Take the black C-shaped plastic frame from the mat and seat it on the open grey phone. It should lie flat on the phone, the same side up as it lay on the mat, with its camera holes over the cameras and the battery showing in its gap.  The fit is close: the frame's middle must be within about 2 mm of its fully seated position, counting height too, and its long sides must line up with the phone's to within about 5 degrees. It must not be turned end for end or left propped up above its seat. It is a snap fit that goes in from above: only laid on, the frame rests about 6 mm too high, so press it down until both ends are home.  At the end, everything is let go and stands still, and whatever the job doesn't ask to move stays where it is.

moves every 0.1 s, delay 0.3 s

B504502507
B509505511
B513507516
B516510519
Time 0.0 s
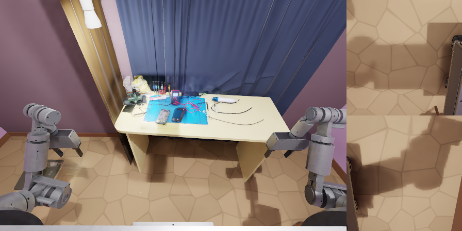C545 R633679352501600501600499501096e642661299 L366677352501600497600499499096e362661302 E500545

B518511520
B519512521
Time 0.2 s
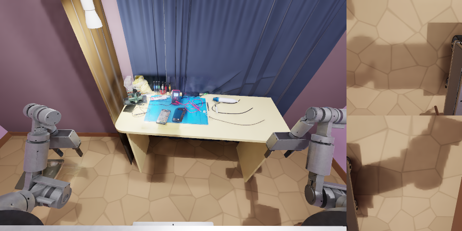C545 R633679353501600501600499501096e641661299 L366677352501600497600499500096e362661302 E500545

B519512522
B519512522
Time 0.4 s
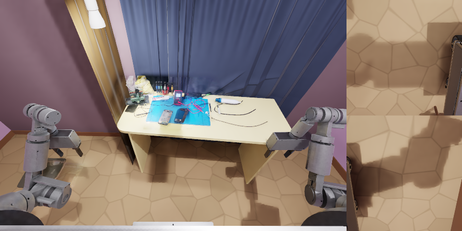C545 R633678352501600501600499501096e642661299 L366676352501600497600499500096e362661302 E500545

B519512522
B520512522
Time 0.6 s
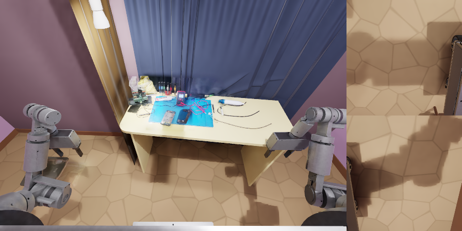C545 R635679353501600501600499501096e643661300 L367677352501600497600499500096e364661303 E500545

B515509517
B516509516
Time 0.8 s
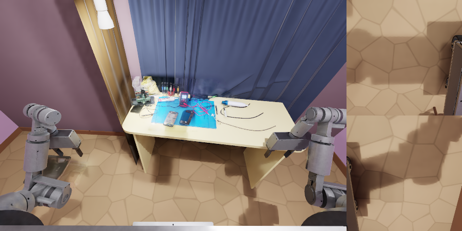C545 R631678355501600501600499501096e640660302 L364676354501600497600499500096e360660305 E500545

B516509517
B517510519
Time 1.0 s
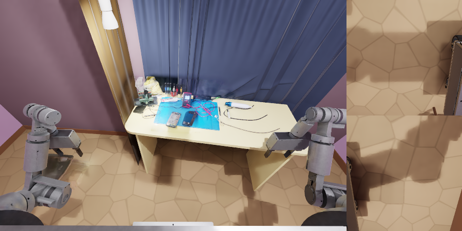C545 R634678351501600501600499500096e642661297 L367676353501600497600499499096e362660304 E500545

B519512520
B516510516
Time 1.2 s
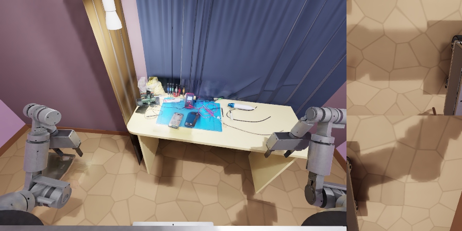C545 R635678354501600501600499500096e643660301 L368676355501600497600499499096e364660306 E500545

B516510516
B516510517
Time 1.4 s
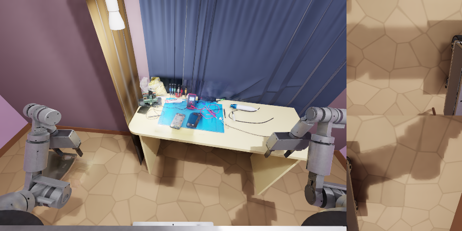C545 R632679356501600501600499501096e641661302 L365677354501600497600499500096e361661304 E500545

B517510519
B519511520
